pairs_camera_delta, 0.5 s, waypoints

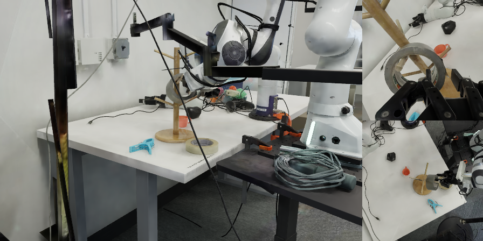R 45 -103 1213, -28 22 93, 89 43 16, 40. Camera 391, 1 -97 -25

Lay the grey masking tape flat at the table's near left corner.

position x=-2 y=+2 z=-3 rotation rx=+0.2 ry=-0.4 rz=+1.2 grip=-40
